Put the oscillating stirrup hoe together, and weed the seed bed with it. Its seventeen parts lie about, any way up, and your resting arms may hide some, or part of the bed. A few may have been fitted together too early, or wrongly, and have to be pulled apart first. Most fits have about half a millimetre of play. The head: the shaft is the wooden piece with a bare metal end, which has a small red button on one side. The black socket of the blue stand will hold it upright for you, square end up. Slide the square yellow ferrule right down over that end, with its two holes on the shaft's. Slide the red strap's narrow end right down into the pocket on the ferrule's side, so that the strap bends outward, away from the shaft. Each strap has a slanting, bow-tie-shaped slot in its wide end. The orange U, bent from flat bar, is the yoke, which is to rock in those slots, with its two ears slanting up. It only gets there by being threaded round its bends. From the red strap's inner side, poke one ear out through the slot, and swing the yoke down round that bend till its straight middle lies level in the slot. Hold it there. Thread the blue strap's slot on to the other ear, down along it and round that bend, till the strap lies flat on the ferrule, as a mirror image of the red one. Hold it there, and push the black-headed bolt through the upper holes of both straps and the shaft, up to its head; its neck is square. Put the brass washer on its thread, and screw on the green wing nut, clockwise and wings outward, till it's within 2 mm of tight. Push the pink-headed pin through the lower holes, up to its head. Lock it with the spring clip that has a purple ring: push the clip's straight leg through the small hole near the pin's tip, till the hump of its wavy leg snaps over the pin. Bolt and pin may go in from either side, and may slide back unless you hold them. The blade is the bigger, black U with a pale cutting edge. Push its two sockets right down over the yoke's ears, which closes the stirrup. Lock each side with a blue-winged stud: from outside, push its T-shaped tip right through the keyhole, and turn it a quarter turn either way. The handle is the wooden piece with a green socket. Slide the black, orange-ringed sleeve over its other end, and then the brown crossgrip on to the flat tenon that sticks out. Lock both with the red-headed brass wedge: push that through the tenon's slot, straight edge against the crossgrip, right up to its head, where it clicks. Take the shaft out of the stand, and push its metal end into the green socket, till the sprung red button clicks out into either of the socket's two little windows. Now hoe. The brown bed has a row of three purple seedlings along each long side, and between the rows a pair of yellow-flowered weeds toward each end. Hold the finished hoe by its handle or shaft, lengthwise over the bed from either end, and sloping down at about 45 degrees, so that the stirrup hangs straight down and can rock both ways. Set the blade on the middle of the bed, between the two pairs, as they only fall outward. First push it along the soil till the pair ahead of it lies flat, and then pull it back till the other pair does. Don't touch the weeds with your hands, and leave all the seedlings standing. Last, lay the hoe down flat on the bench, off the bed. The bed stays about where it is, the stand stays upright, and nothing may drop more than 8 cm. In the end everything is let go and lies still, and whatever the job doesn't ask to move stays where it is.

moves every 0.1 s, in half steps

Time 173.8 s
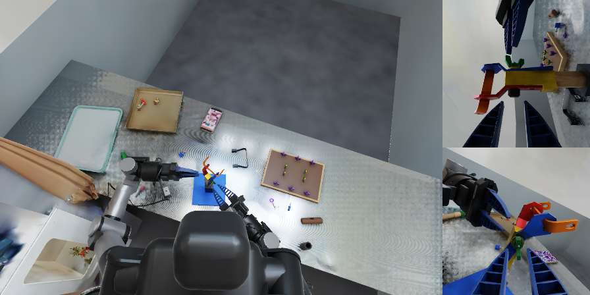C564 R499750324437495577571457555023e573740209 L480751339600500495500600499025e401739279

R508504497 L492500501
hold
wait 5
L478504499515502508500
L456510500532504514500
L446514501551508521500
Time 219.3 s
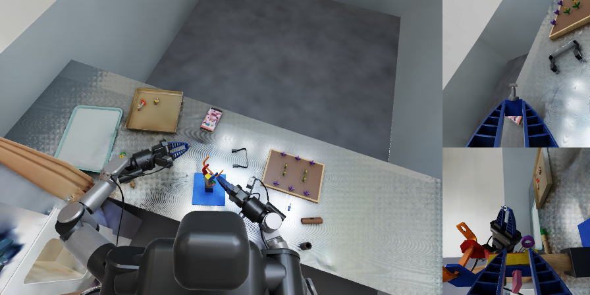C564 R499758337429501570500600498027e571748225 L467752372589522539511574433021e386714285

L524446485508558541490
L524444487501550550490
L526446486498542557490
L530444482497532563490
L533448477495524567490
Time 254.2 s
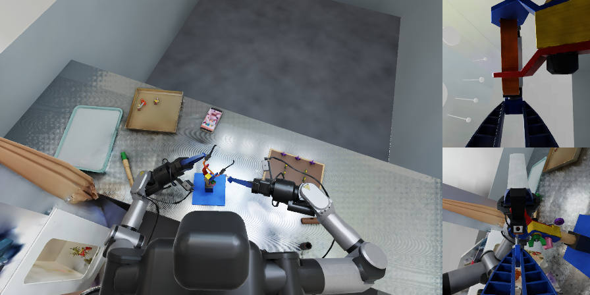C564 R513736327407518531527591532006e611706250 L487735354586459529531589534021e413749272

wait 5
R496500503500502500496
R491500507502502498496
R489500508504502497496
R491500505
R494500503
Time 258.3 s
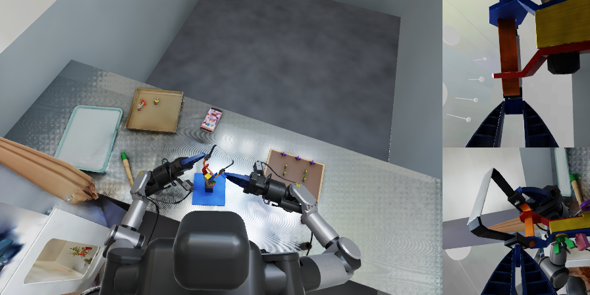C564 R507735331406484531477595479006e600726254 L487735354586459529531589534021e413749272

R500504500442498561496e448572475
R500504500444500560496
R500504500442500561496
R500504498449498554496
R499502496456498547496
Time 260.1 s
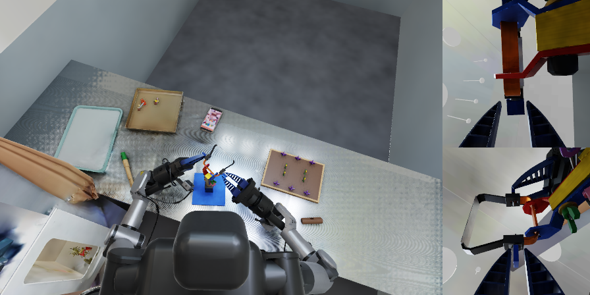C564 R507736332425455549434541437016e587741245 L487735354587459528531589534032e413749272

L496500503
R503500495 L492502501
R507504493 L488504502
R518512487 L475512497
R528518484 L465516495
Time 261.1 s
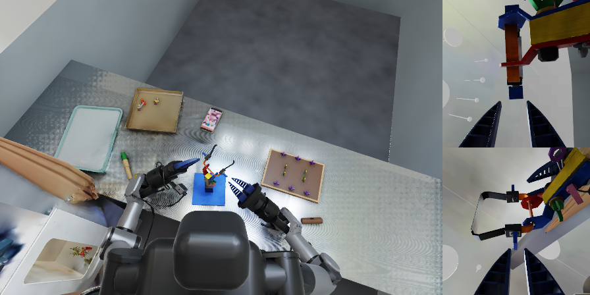C564 R514739327425455548434541437016e589739241 L480739351587459528531589534032e410749270

L495500505
L495500505
L495500505
L495500505
L495500505
L495498505
L495498505
L497498505
L497498505
L495498505
R511514488499504494500 L495500505
R519526477499508490500 L495500505
R497534478492516473500 L497498505
R469534482488526459500 L497498505
R457522482490526459508 L495498505
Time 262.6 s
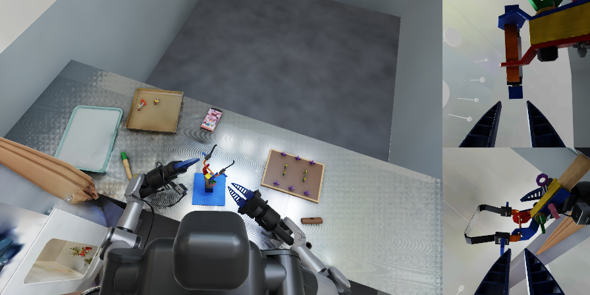C564 R512747324425475562436553445018e592735230 L480739351587459528531589534032e410749270

R455520484489524461508 L495500505
R454516492491524463508 L497500505
R451514497491524465500 L497498505
R455504512493514481500 L497498505
R461496524497504494500 L497498505
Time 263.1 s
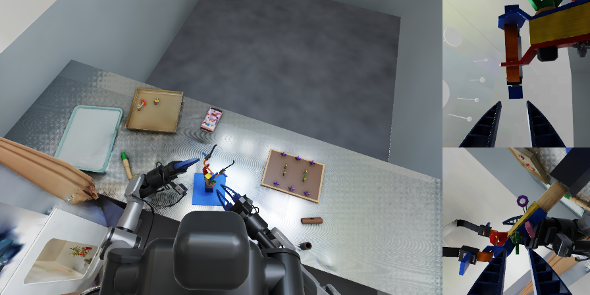C564 R501751324434501575444566450027e588736218 L480739351587459528531589534032e410749270

R478498519 L495500505
R491496505 L495500505
L497498505
L497498505
L497498505
L495498505
L495500505
L497500505
L497498505
L497498505
L497498505
L495500505
L495500505
R490500514 L495500505
R477500525 L496498503
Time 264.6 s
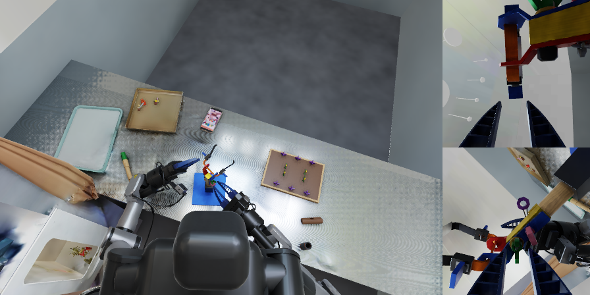C564 R497751328434501576445567451027e586738222 L480739351587459528531589534032e410749270

R477498525 L497498505
R481498521 L496500503
R491500511500500502474 L496502503
R496498503500500502474 L496500503
R500500500500500502487 L496500503
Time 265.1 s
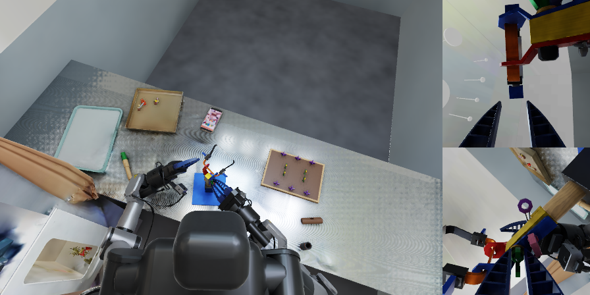C564 R494751331434500575444567451015e584742226 L480739351587459528531589534032e410749270

R500500500500500502487 L496500503
R500500500498500500487 L496500503
L496500503
hold
hold
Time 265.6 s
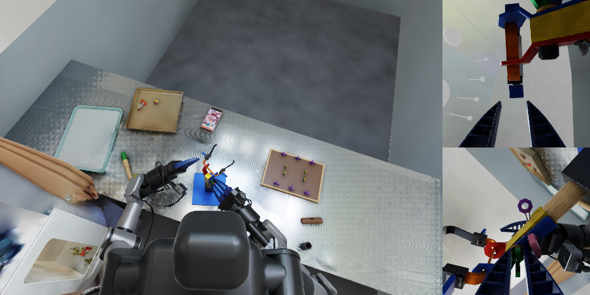C564 R494751331434501576444567451015e583742226 L479739351587459528531589534032e410749270

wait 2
R500500498472500534490
R500500498445500566490
R500502498436500574490
R500500498436500574490
R498500498441500567490
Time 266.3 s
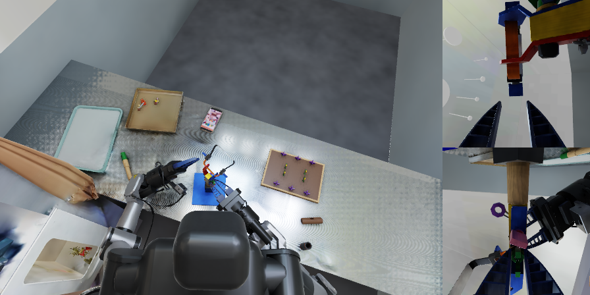C564 R494751331434500575425494434015e583742226 L479739351587459528531589534032e410749270

R498500498446500562490
R500500498457500550490
R500500498465500539490
R500500498483500521490
hold
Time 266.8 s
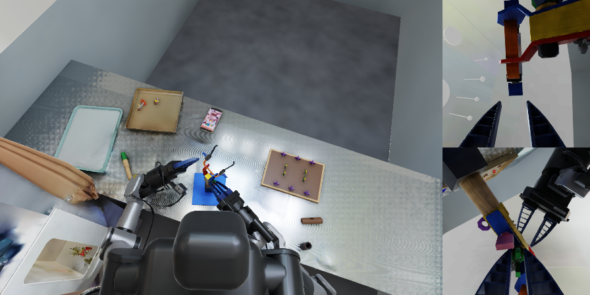C564 R494751331434500575435450443015e583742225 L479739351587459528531589534032e410749270

hold
hold
hold
R500500500500500500514
R500500500500500500508
R500500500500500500505
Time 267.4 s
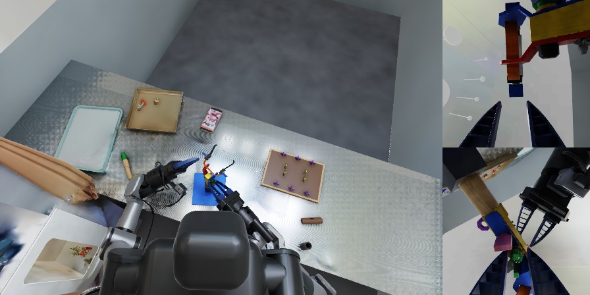C564 R494751331434500575435450443023e583742225 L479739351587459528531589534032e410749270

hold
hold
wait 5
R503500495
R507500491
R516502482
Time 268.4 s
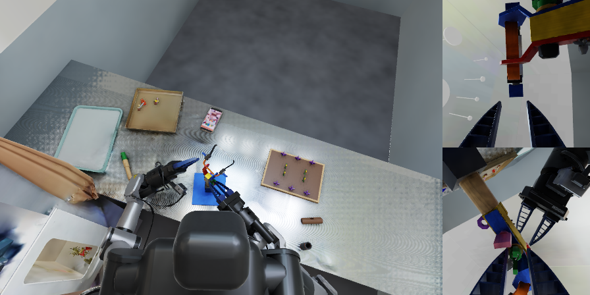C564 R495750329434500575435450443023e584741224 L479739351587459528531589534032e410749270

R522502473
R526504470
R524504472
R514502484
R505502495
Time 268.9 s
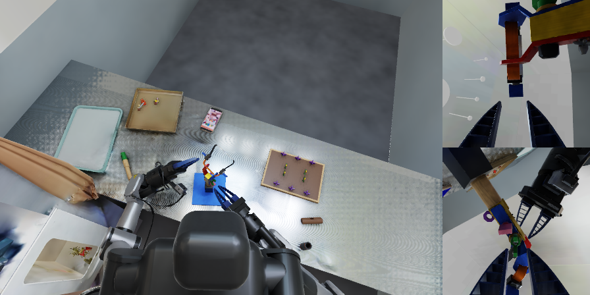C564 R500751324434500575435450443023e589735220 L479739351587459528531589534032e409748270

hold
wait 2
L500508486496510515500
L500516470492518529500
L499546464489524548500
L503576461484528561500
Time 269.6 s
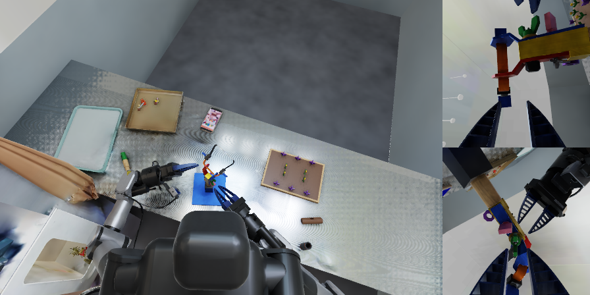C564 R500751324434500575435450443023e589735220 L479746346597485518511597523032e399742271

L484590470483522565500
L469594478481518567500
L448594489481510565500
L435584497486506562500
L420578505486500560508
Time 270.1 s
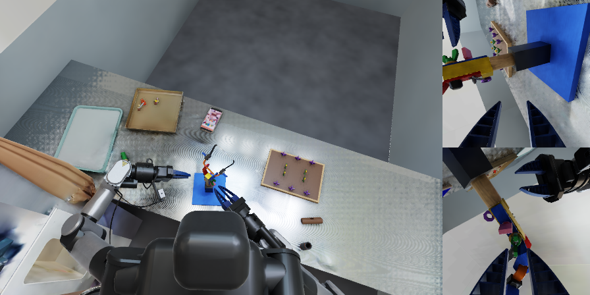C564 R500751324434500575435450443023e589735220 L466770342590544505456589506033e385724277

L413568512488496556508
L405558517491492552508
L402550522493490551500
L398538524497488549506
L399528526498486545500
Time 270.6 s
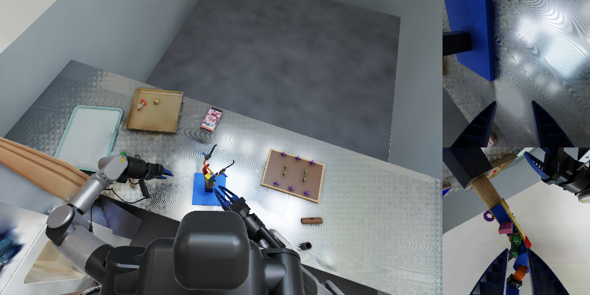C564 R500751324434500575435450443023e589735220 L440784347559580508420559493045e380711281

L393522529498484543506
L393516531500484542500
L391508531502482542506
L391502531504482540500
L391496531505482538500
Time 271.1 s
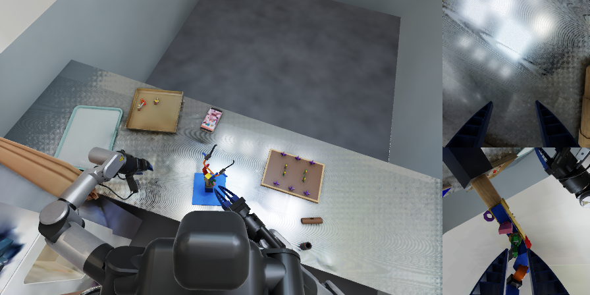C564 R500751324434500575435450443023e589735220 L412787355523596516406526477053e379703283

L391494531507480537500
L390492534509480535500
L392494533509480535500
L417508528506484527500
L448524519504490518500
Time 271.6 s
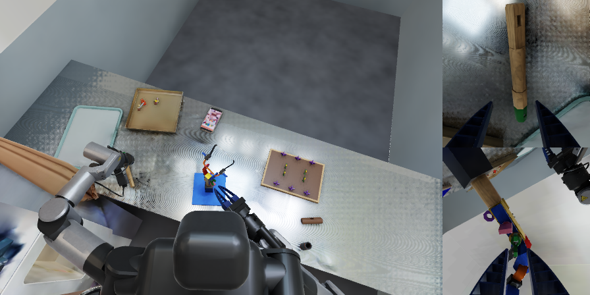C564 R500751324434500575435450443023e589735220 L387787363492597524407501462054e379700284

L479520509503496508500
L494506501
hold
hold
L499518504500500500487
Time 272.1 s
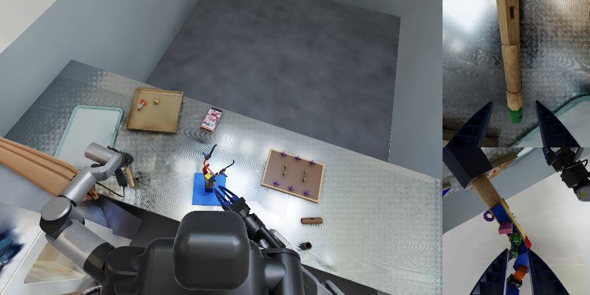C564 R500751324434500575435450443023e589735220 L385789364490596525408500461051e380701285

L497530508500500500487
L499534506498500500492
L497526506
L499514504
L498512502
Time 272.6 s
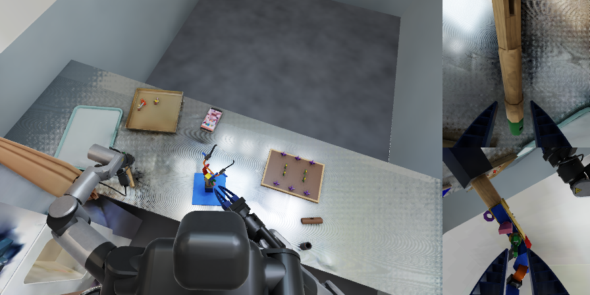C564 R500751324434500575435450443023e589735220 L384795366490596525408500461041e383705287

L498512502
L498514502
L498512502
L498512502
L498510500
